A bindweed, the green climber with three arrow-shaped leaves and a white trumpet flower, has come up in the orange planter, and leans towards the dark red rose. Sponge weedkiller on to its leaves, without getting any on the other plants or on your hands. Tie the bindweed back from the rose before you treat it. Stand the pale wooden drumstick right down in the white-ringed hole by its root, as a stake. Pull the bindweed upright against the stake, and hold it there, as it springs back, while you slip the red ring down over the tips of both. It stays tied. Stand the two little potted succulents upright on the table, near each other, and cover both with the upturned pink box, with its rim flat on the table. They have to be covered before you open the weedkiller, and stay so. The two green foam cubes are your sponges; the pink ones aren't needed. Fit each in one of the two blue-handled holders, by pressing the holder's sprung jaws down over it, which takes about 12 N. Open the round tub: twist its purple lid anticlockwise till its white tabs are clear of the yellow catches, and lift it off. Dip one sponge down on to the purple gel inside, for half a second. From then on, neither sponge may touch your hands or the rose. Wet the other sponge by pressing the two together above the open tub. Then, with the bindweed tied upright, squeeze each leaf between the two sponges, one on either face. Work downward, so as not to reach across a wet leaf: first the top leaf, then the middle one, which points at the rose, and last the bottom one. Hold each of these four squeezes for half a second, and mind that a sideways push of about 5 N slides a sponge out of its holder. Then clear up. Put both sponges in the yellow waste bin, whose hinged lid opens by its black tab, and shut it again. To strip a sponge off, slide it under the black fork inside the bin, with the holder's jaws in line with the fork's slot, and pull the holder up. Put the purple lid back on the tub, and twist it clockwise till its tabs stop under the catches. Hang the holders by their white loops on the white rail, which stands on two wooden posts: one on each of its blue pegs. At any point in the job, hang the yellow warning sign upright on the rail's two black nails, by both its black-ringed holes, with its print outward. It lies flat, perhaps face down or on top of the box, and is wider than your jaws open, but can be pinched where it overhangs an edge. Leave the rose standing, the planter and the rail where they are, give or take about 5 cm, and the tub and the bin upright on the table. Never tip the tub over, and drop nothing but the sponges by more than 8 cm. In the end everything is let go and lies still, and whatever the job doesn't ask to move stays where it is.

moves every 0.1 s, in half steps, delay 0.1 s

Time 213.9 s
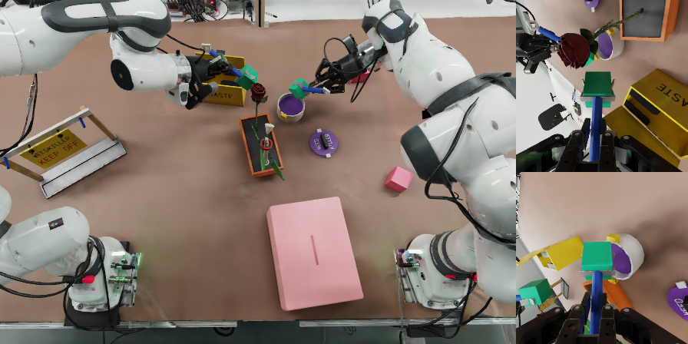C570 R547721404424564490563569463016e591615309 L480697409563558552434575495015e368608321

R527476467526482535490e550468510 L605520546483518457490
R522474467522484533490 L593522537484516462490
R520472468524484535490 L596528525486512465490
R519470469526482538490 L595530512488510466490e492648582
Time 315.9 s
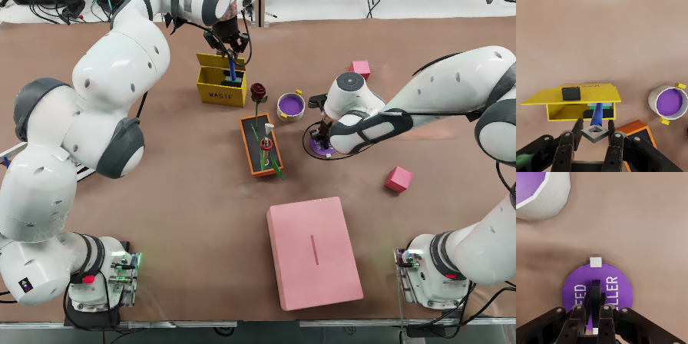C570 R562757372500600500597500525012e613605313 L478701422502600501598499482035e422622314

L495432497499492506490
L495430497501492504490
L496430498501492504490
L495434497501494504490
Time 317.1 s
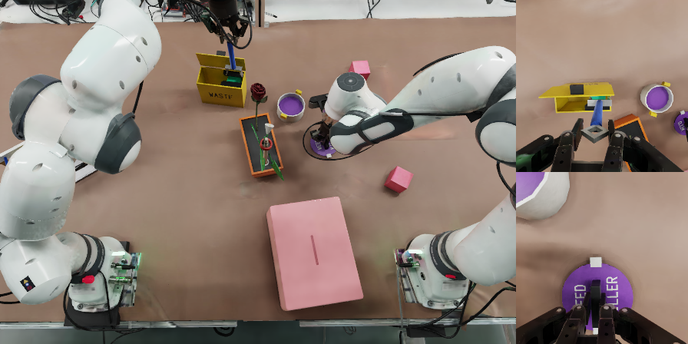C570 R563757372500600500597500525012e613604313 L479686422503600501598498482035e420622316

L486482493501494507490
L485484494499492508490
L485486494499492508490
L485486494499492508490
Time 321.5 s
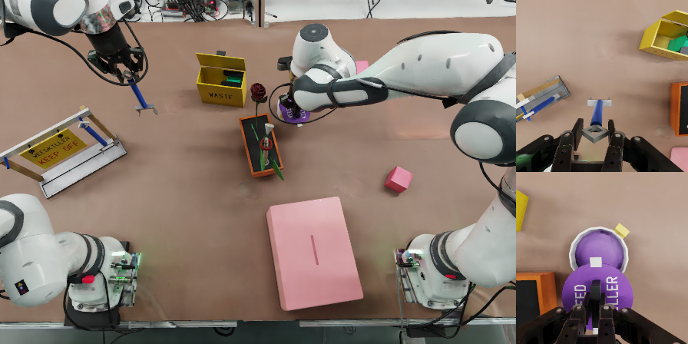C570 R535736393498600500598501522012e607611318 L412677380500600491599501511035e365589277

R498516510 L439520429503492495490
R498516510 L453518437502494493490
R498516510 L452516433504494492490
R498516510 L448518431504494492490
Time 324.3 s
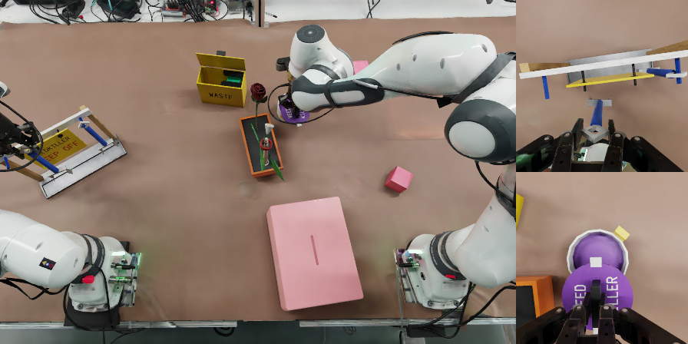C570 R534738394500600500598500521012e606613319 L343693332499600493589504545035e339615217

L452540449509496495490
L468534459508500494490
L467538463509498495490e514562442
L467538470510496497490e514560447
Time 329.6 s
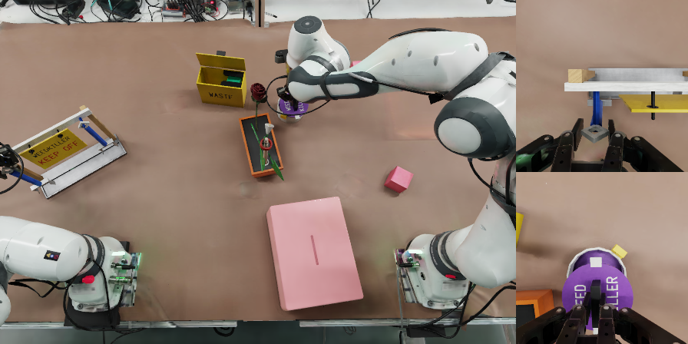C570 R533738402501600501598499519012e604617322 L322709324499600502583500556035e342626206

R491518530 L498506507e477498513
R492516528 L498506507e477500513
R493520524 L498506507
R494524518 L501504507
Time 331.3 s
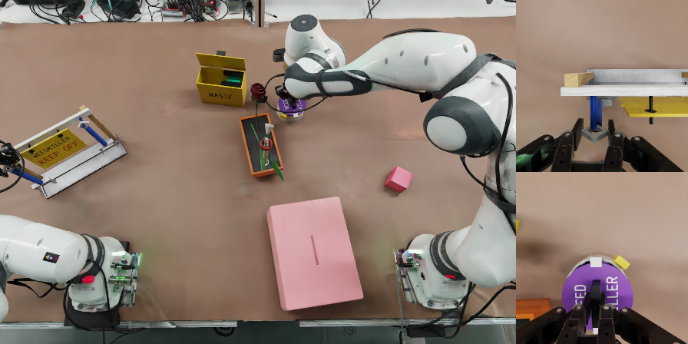C570 R532742406501600500598499520012e602621325 L322709326499600502583499556035e340627207

R498504507 L499502496
R498500504 L499502496
L499502496
L499502496
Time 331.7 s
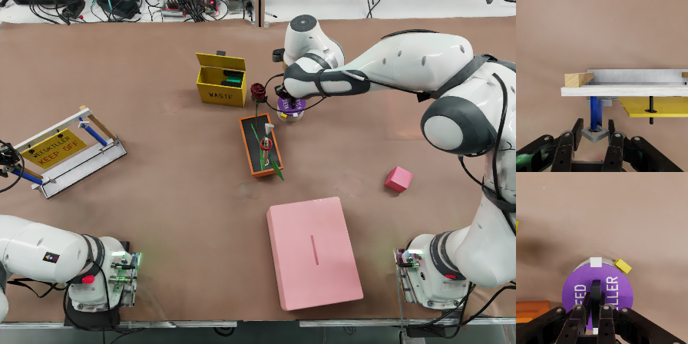C570 R532742407501600500598499521012e602623326 L321709326499600502583499556035e340627207

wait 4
R500504497 L497500503
R500508497 L495502507
R500512497 L490502510
R500514497 L489502515
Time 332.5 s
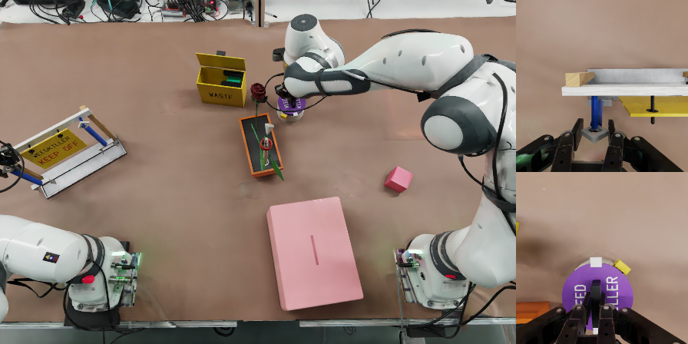C570 R532743407501600500598499521012e602623326 L321710326499600501583500556035e339627207

R499516498 L488502520
R497516500 L488502523
R497516500 L486502524
R496516501 L486502524
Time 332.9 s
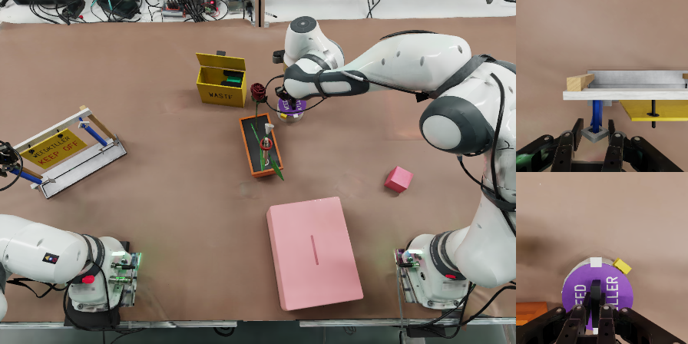C570 R533744406501600499598499521012e602623327 L320710327500600502583499556035e338627208

R497514503 L487502521
R497512503 L488504517
R497512503 L489504512
R497512503 L490504510
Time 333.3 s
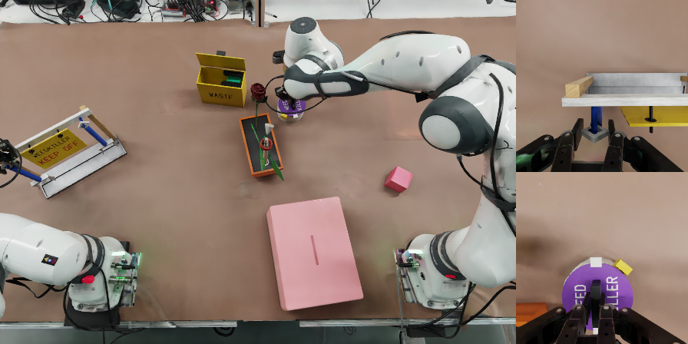C570 R532745406501600499598499521012e602624327 L320710328500600502583498556035e336627209

R497512503 L492504509
R497512503 L492504509
R497512503 L492504509
R498510501 L492504509
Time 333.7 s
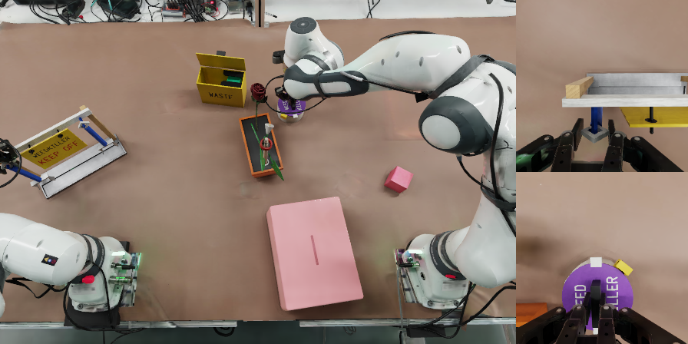C570 R532745407501600499598499521012e602624327 L320710328500600502583498556035e336627209

R500510500 L492504509
R499510498 L492502506
R499510498 L494502505
R499510498
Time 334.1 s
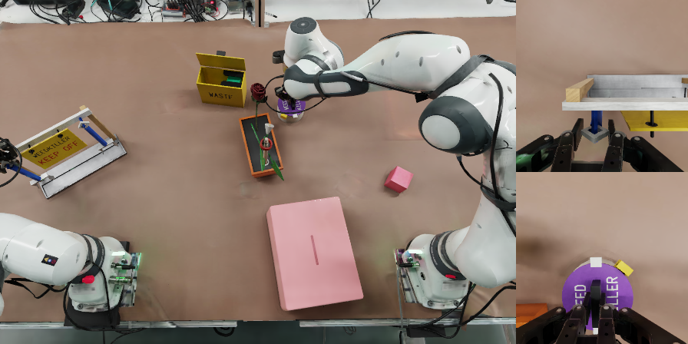C570 R532745407501600500598499521012e602624327 L319710329499600502583499556035e336625210

R499510498
R499510498
R500510500 L503498500
R500510497 L503498500
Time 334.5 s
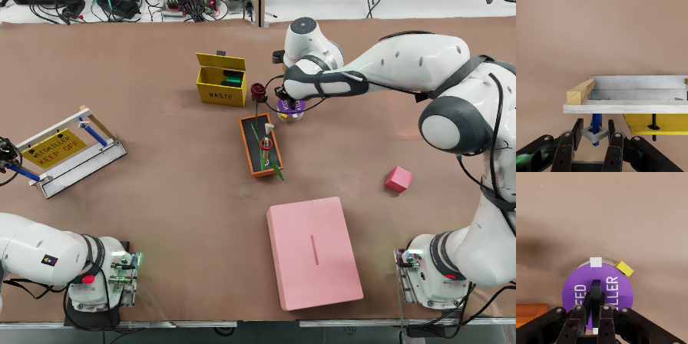C570 R532745407501600500598499521012e602624327 L318710330498600501583501556035e336623212

R500510497 L504498499
R500510497 L504498499
R500510497 L504498499
R500510497 L504498499
R500510497 L504498499
R500510497 L504498499
R500510497 L504498499
R500510497 L504498499
R500510497 L504498499
R500510497500518500490 L504500499499500498514
R500510497500534500490 L504504499499500498511
R500510497500550500490 L504504499499500498511
R500510497500558500490 L504504499499500498508
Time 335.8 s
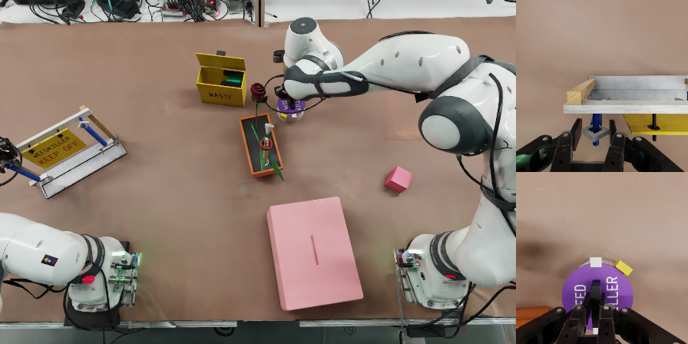C570 R532745407501600500599499514012e601624327 L318710330498600501583501556043e336623212

R502510499500562500490 L504500499
R503510497500564500490 L504496499
R503510497498566501490 L504474499
R503508495498566501490 L504454499
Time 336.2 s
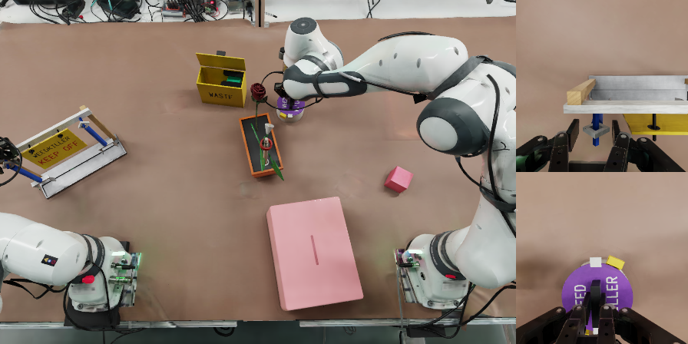C570 R532745407500600500599500487012e601624326 L318710330499600501583501556046e336623212

R505508493497566500490 L503436497
R506508492497566500490 L502426496
R506508492497562500490 L502416496
R505508491497556500490 L502414493
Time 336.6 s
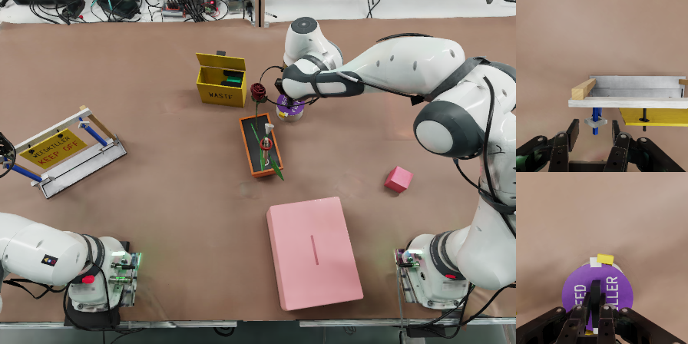C570 R531745408500600501591500458012e599624325 L318702330498600500582501557046e337622212

R505508491497550500490 L502418493
R507508489497536500490 L504426492
R507508489497524500490 L505438493502506496500
R507508489497516500490 L506448492503506495500
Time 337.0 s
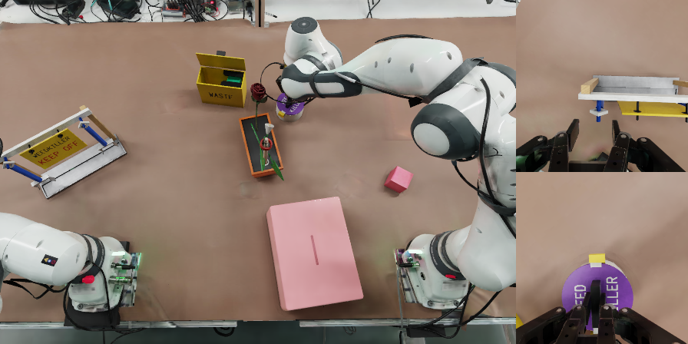C570 R531745408500600501581501442012e598624325 L318691330497600500581503559046e339620212

R507508489497512500490 L508458494503506495500
R507508489497510500490 L506464492502508493500
R507508489497510500490 L508468491502508493500
R507508489497510500490 L508470491502508493500
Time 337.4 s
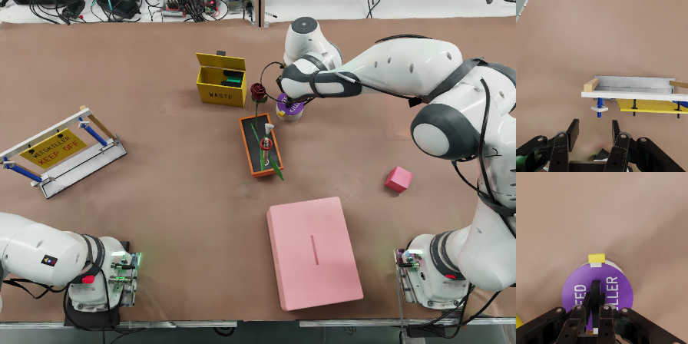C570 R531745408500600501580501440012e598624325 L318686331497600500581503559046e339620213

R507508489497510500490 L508470491502508496500
R507508489497510500490 L508470491502508496500
R507508489497510500490 L508476491502508496500
R507508489497510500490 L506482492503508495500
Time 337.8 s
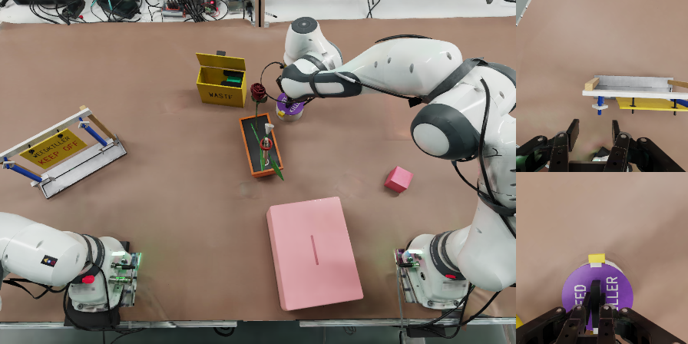C570 R531745408500600501580501440012e598624325 L318683331497600500581503559046e339620213

R507508489497510500490 L506488492503506495500
R507508489497510500490 L508490491502506493500
R507508489497510500490 L508490491502506493500
R507508489497510500490 L508490491502508493500
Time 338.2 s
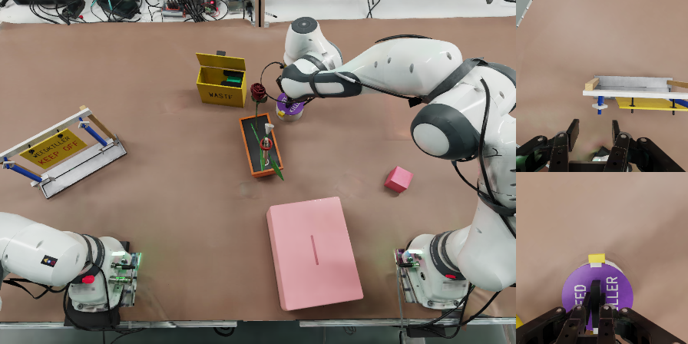C570 R531745408500600501580501440012e598624325 L318682331497600500581503559046e339620213

R507508489497510500490 L505492491502508496500
R507508489497510500490 L507492489502508496500
R507508489497510500490 L507492489502506496500
R507508489497510500490 L505492491502506496500
R507508489497510500490 L505492491502506496500
R507508489497510500490 L505492491502506496500
R507508489497510500490 L505492491502506496500
R507508489497510500490 L505492491502506496500
R507508489497510500490 L506492492503506495500
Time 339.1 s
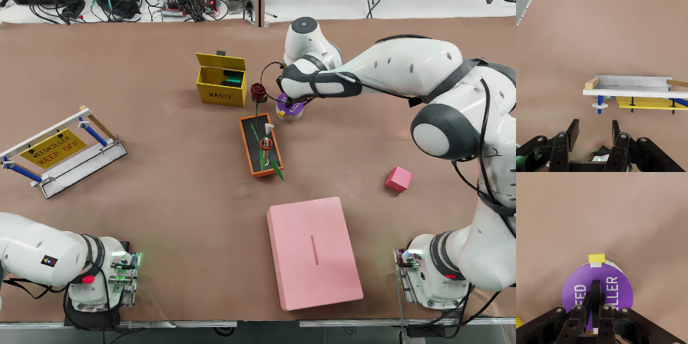C570 R531745408500600501580501440012e598624325 L318682330497600499581503558046e339620213

R507508489497510500490 L506492495503506495500
R507508489497510500490 L506496498
R507508489497510500490 L504498499
R507508489497510500490
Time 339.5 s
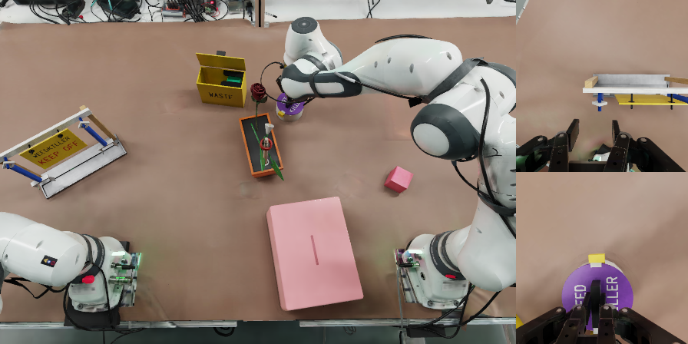C570 R531745408500600501580501440012e598624325 L318681329499600501582501557046e338622212

R507508489497510500490
R507508489497510500490
R507508489497510500490
R507508489497510500490
R507508489497510500490
R507508489497510500490
R507508489497510500490
R507508489497510500523 L524504519500492497460
R507508489497510500523 L546508537499484496460
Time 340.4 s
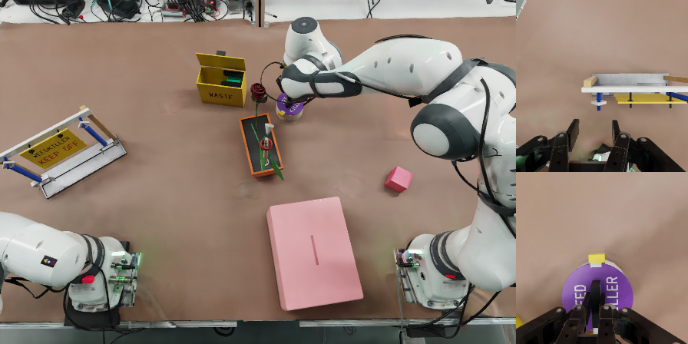C570 R531745408500600501580501440012e598624325 L319681329499600501583500556046e338622212

R507508489497510500523 L566512555499476496460
R504504489497510500513 L555512551497478500469
R505502488497510500500 L557518554496474501484
R504502486497508500500 L558520558494472502494
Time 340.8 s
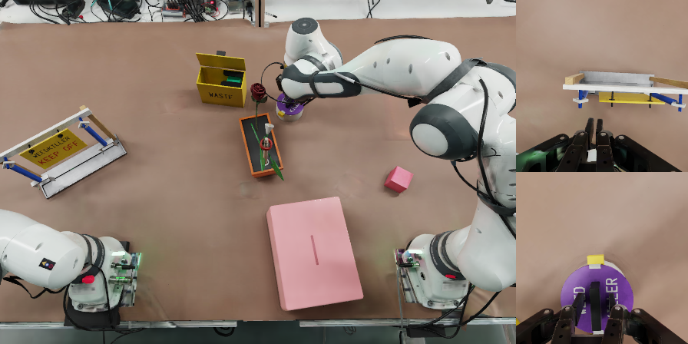C570 R532746408500600501579501439035e598624325 L328681335505600503579494561003e334621215

R504502486497506500500 L565524563494468502500
R504502486 L549524550492474506500
R504488486 L550526552492472506500
R504474486 L553526555491470505500
